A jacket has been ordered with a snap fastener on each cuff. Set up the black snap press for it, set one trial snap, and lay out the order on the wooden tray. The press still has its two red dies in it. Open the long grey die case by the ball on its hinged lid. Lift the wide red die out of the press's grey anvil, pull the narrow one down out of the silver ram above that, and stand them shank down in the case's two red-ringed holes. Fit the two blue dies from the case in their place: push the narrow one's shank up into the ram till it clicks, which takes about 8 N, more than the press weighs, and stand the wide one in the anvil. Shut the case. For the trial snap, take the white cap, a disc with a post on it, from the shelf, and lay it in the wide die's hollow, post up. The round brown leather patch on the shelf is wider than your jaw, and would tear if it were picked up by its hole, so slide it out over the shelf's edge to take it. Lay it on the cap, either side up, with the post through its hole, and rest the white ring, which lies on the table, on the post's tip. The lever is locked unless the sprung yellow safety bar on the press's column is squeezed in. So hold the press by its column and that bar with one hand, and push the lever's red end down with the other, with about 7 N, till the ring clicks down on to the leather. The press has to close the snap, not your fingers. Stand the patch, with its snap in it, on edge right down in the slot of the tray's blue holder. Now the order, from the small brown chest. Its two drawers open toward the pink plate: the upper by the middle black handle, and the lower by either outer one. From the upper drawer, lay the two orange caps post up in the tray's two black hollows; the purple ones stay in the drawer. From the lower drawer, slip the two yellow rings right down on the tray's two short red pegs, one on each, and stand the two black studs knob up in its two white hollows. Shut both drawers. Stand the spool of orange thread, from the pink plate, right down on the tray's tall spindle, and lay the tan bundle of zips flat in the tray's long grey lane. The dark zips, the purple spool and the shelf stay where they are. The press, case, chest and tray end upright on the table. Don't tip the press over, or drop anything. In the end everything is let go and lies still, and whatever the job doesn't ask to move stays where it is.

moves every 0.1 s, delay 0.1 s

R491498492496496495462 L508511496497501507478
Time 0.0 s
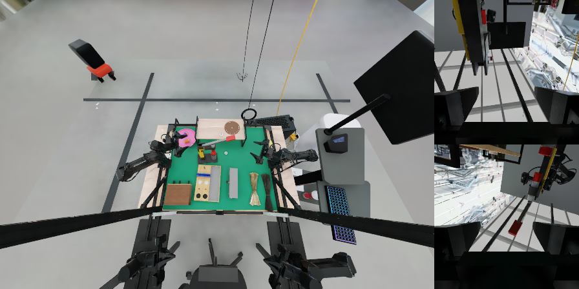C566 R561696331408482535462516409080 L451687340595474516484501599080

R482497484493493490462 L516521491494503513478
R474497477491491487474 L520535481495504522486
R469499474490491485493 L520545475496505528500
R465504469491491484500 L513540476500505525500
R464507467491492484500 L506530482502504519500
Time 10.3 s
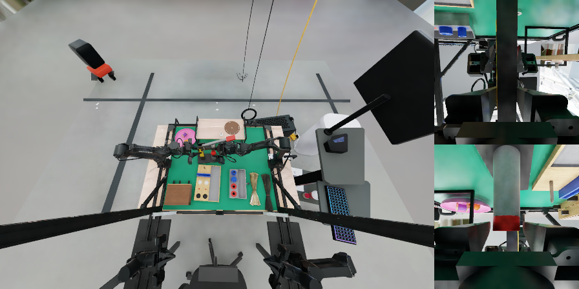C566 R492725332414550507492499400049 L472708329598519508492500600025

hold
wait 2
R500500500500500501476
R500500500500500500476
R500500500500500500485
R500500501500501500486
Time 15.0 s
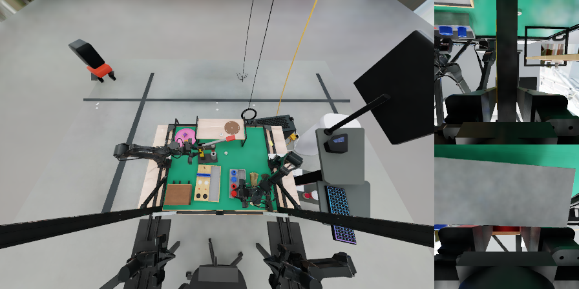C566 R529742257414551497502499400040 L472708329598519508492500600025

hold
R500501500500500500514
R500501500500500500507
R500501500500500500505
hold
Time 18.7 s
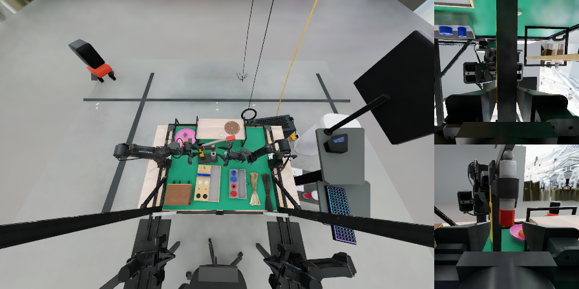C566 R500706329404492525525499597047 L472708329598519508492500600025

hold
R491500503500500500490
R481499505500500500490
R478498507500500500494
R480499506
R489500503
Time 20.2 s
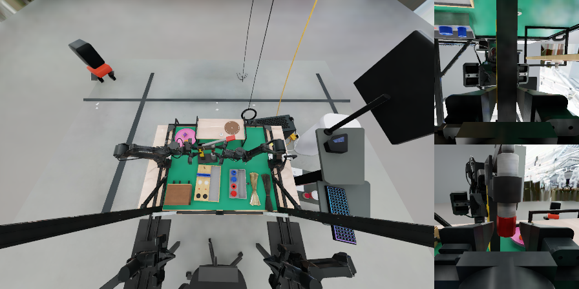C566 R491705332404492525525499597034 L472708329598519508492500600025

R500500500500501500485
R500500500500500500486
R500500501500500500486
R500500500500500500486
hold
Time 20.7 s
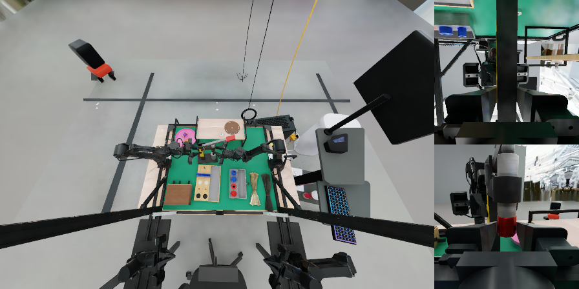C566 R491705332404492525525499597028 L472708329598519508492500600025

hold
R500512500
R500524500
R500530500
R500536500
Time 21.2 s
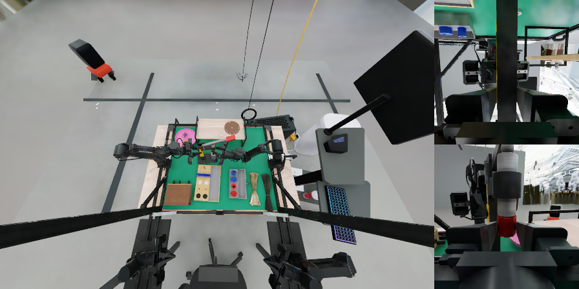C566 R491709332404488525526499597028 L472708329598519508492500600025

R515525495
R529506491501500499490
R531495476516500493490
R526493464531500486490
R520491460539499483490
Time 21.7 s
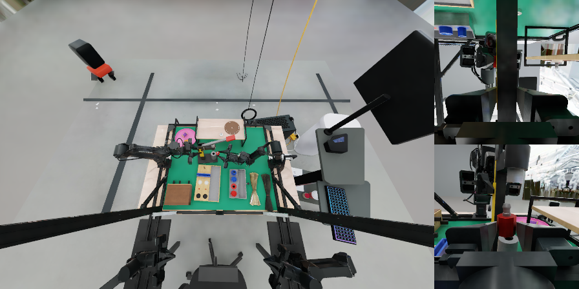C566 R502716323403496523524476594028 L472708329598519508492500600025

R518491464539499483490
R518492467540498485490
R519494468540496485490
R519499470540495485490
R518501472540494485490
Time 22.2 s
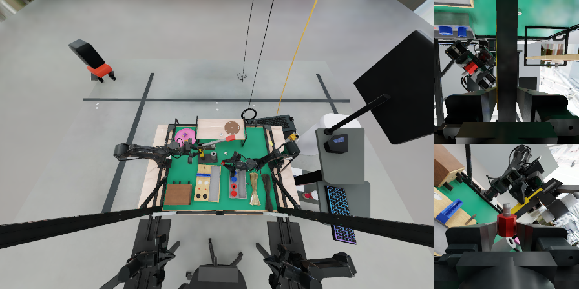C566 R511713306402509518503418556028 L472708329598519508492500600025

R517504474541494486490
R516506474541493487490
R514509475540492487490
R513510476540491487490
R510512477540490488490
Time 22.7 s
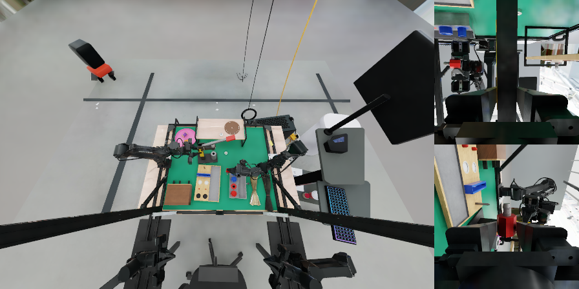C566 R519716293403521515477403488028 L472708329598519508492500600025

R509514476540490488490
R508516475540489488490
R507517476540488488490
R507519476540487489490
R507519476540487490490
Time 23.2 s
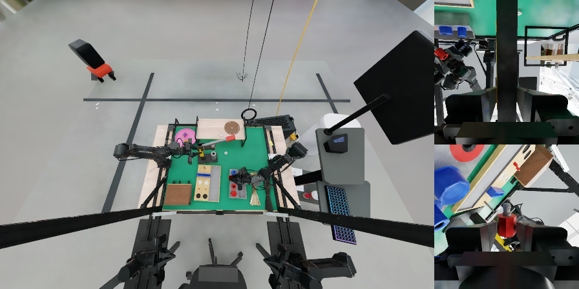C566 R523724281406532513470441425028 L472708329598519508492500600025

R508518477540487490490
R509518477539486490490
R508521483530489493490
R505523488521492495490
R502514495510497498490
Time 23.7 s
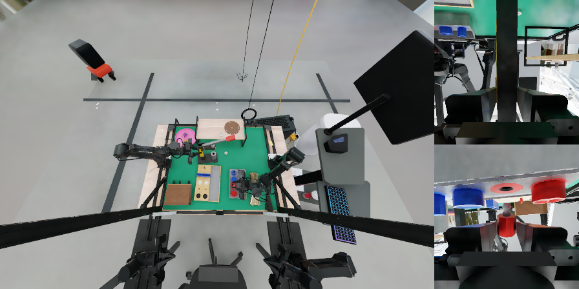C566 R526735271408538513484496401028 L472708329598519508492500600025

R501504498504499499490
hold
hold
hold
hold
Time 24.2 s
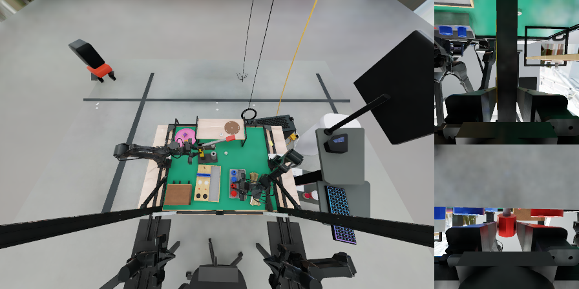C566 R527736271409539513485500401028 L472708329598519508492500600025

R501504500
R502509500
R503512500
R503512500
R502507500
R501502500
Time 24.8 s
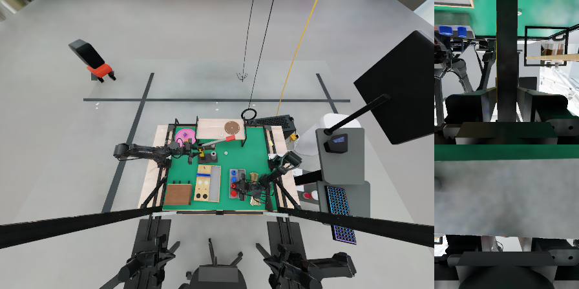C566 R528740271409538513485499401028 L472708329598519508492500600025

hold
hold
R500501500500500500514
R500501500500500500510
R501501500500500500508
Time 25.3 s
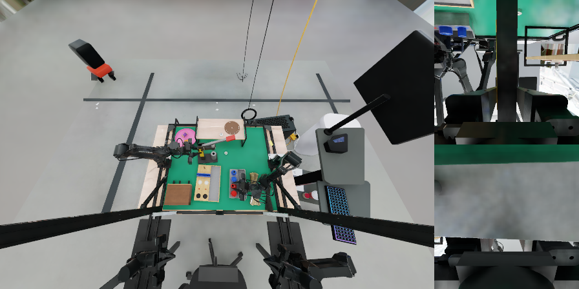C566 R528740271409538514485500401037 L472708329598519508492500600025

hold
hold
hold
R503488500
R506477500
R505480519500500498500
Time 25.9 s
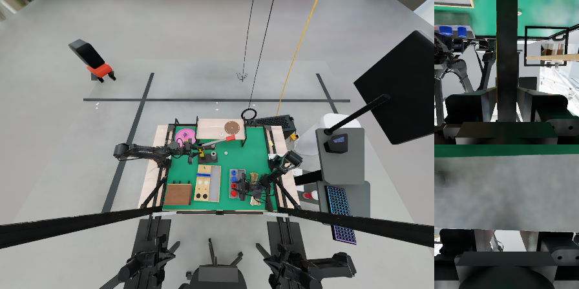C566 R529736271409538513485499401037 L472708329598519508492500600025

R503489539500500497500
R504500552500500496500
R507505553500499496500
R508505542500499497500
R508504530
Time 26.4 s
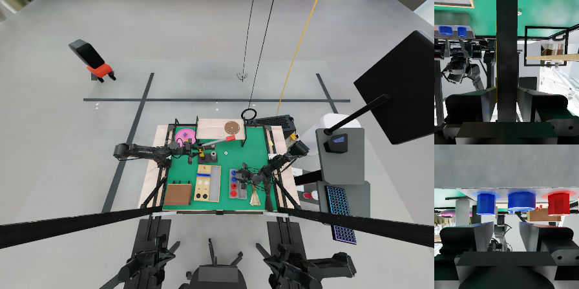C566 R532735293411544513485499401037 L472708329598519508492500600025

R504502513
R501501504
hold
hold
hold
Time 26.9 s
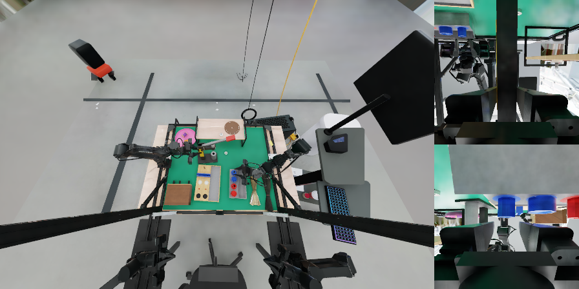C566 R533735296411544513486499401037 L472708329598519508492500600025

R498507500
R496515501
R496519501
R496518501
R498510500
R500504500
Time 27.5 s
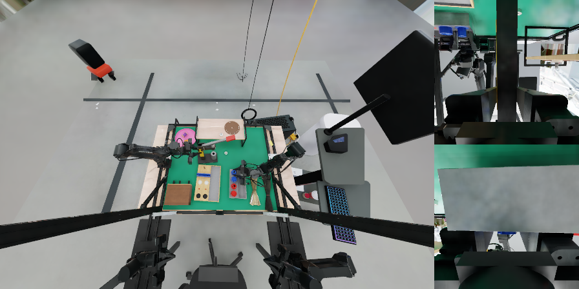C566 R531742297411544513485499401037 L472708329598519508492500600025

hold
hold
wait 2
R500501500500500499476
R500501500500500499476
R500500500500500500485
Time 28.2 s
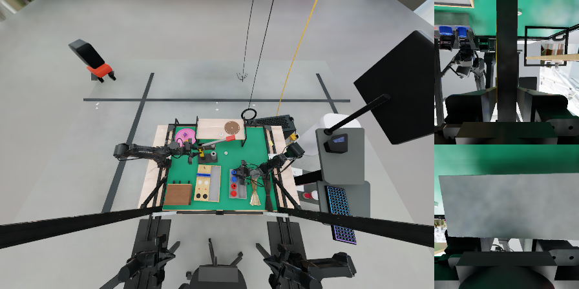C566 R531742297411545513485499401026 L472708329598519508492500600025

R500499499499500500488
R500500500500500500488
R500499500500500500488
R500488500
R500475500
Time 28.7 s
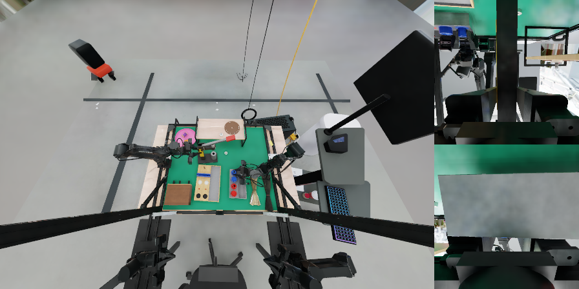C566 R531742297411545513486499401026 L472708329598519508492500600025

R497465502
R494462504
R475470516500499499490
R459480528500498498490
R453485538
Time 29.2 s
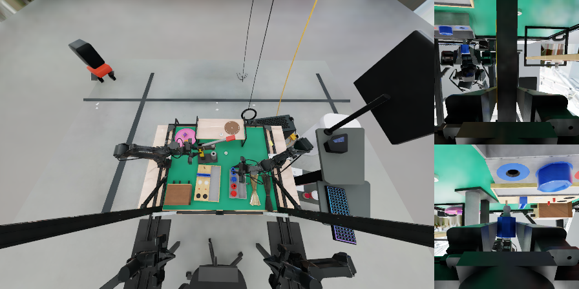C566 R522726303412546512486499401026 L472708329598519508492500600025

R456486541500497500490
R462486547
R466485550501497501490
R464486546501498502490
R461488540501498502490
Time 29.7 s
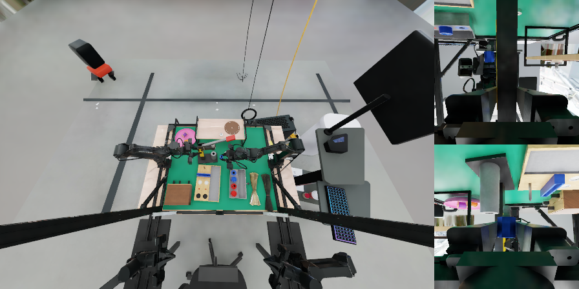C566 R503720326412546508490499401026 L472708329598519508492500600025

R465492523
R471497510
R484500500
R494500500
hold
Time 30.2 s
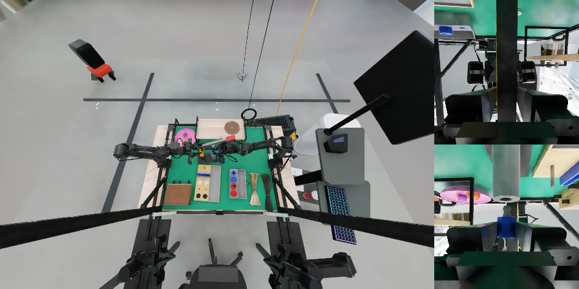C566 R491719332411545507491499400026 L472708329598519508492500600025

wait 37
R501507500
R501513500
R501516500
R500514500
R500508500
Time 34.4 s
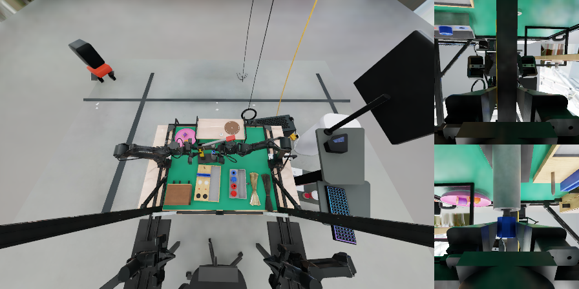C566 R491724332411545508491499400026 L472708329598519508492500600025

R500503500
hold
hold
R500500500500500501514
R500500500500500501509
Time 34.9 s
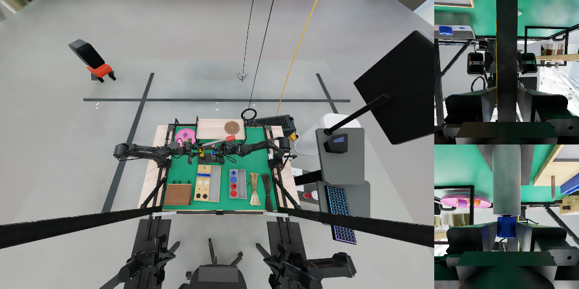C566 R491724332411545508491499400028 L472708329598519508492500600025

R500500500500500500506
hold
hold
hold
R500499500501500508500
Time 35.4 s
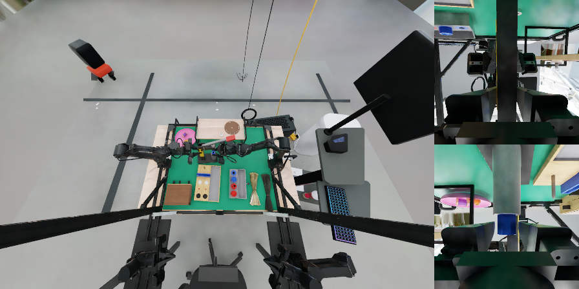C566 R491724332411545508491499400035 L472708329598519508492500600025

R501499500501500516500
R502499500502500521500
R502499500502500522500
R501498500502500521500
R501499501502500519500
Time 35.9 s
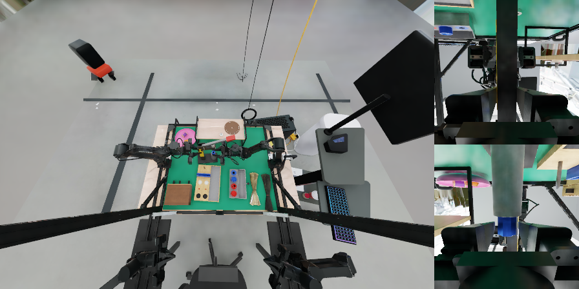C566 R491723332401513509491500400035 L472708329598519508492500600025

R501500500501500511500
R501500500500500503500
hold
hold
hold
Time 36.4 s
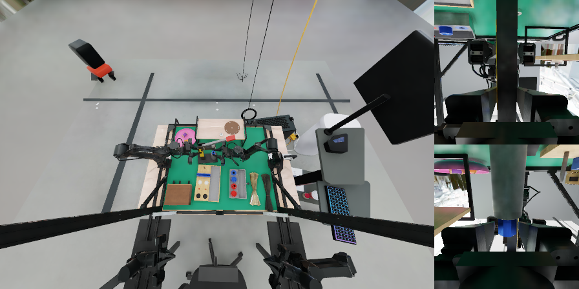C566 R491723332400504509491500400035 L472708329598519508492500600025

hold
R500500500500500500479
R500500500500500500479
R500500500500500500486
R500500500500500500488
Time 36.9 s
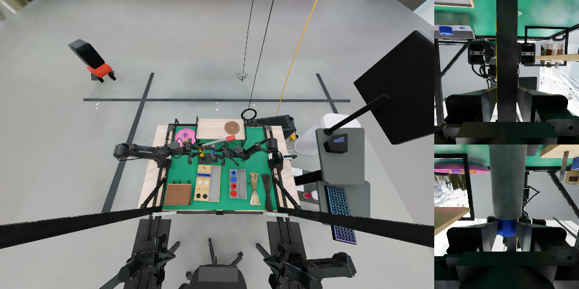C566 R491723332400504509491500400026 L472708329598519508492500600025

R500500500500500500488
R500500500500500500488
R500496500
R500493500
R500485500
R500479500
R500476500
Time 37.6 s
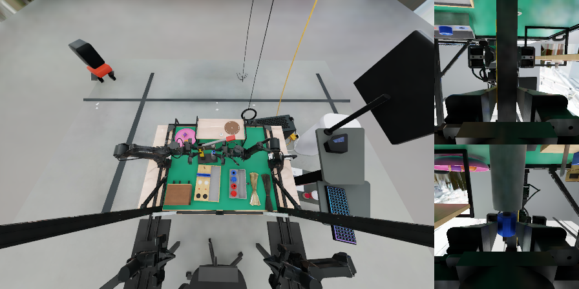C566 R491718332400504509491500400026 L472708329598519508492500600025

R500479500
R500488501511500500490
R500496501521499499490
R500500500532499498490
R499501500538499498490
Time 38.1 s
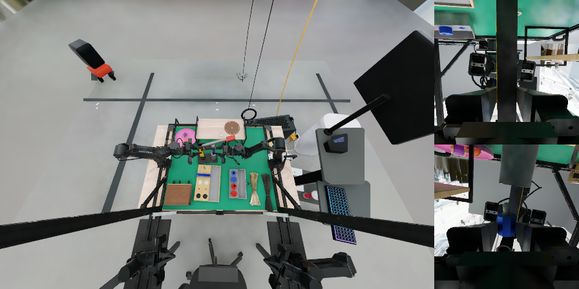C566 R492713332400503508493524403026 L472708329598519508492500600025

R499501501541499499490
R500501500541499499490
R500501500541500499490
R500501500541500499490
R500501500541500498490
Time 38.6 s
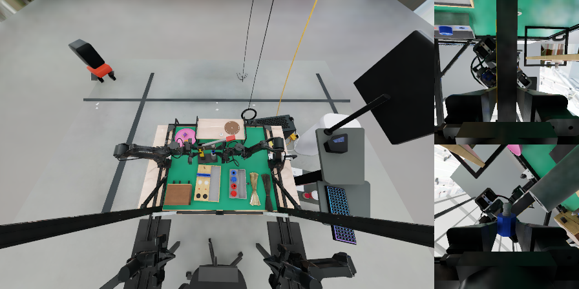C566 R491714332400501507497582443026 L472708329598519508492500600025

R499500500541500499490
R499501500541500499490
R500500500541500499490
R500500500541500500490
R500501499541500500490
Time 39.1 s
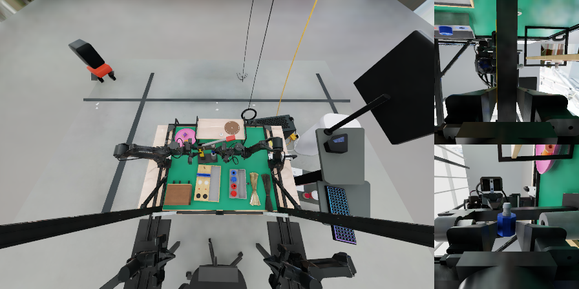C566 R491714332400499505500599510026 L472708329598519508492500600025

R500501500541500500490
R500501499541500500490
R500500500541501500490
R500501499541501500490
R500501499541501500490
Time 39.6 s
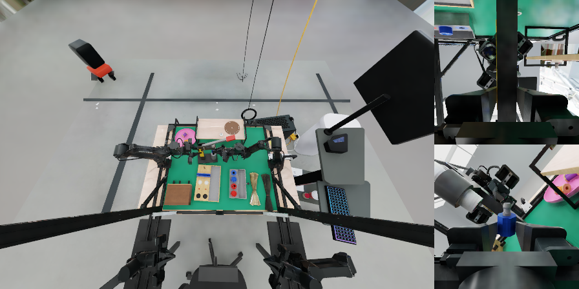C566 R491714332400498502500569573026 L472708329598519508492500600025

R500501499541501501490
R500501499540501501490
R500501499540501501490
R500495499529501501490
R500488500519500501490
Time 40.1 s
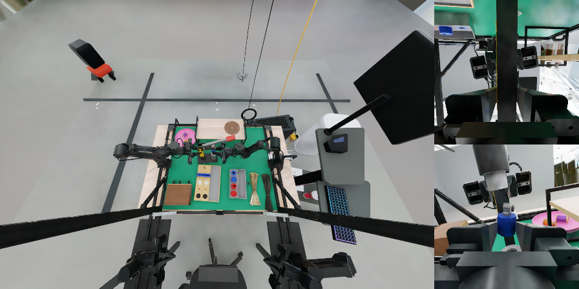C566 R492714331400496500500508600026 L472708329598519508492500600025

R500490500508500500490
R500495500
hold
hold
hold
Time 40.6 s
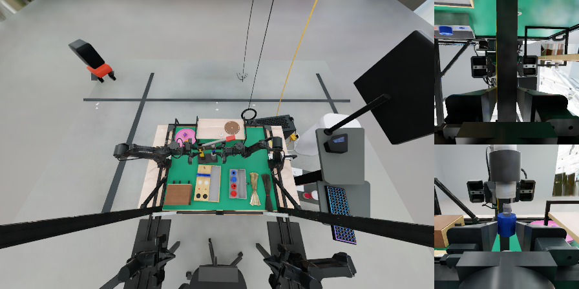C566 R492712331400496499499502600026 L472708329598519508492500600025

hold
R500493500
R500487500
R500483500
R500484500
R500486500
R500485500
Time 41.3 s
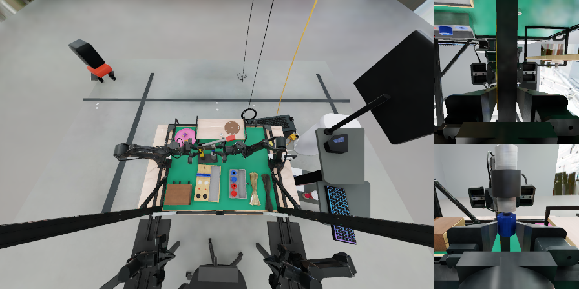C566 R492707331400499499499503600026 L472708329598519508492500600025

R500487500
R500490500
R500499500
R500504500
R500506500
